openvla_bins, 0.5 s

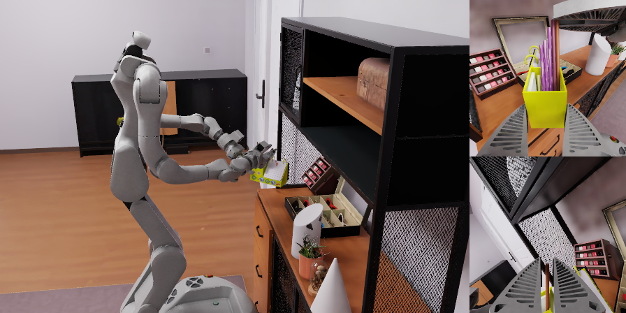R 176 -37 2202, 52 -28 81, 72 65 -24, 21. L 102 63 2321, 71 66 -24, -53 29 -80, 73. Base. Camera 1039, 0 -94 -34

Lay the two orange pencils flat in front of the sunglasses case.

130 126 131 127 127 128 46 128 128 128 128 128 128 70 128 128 128
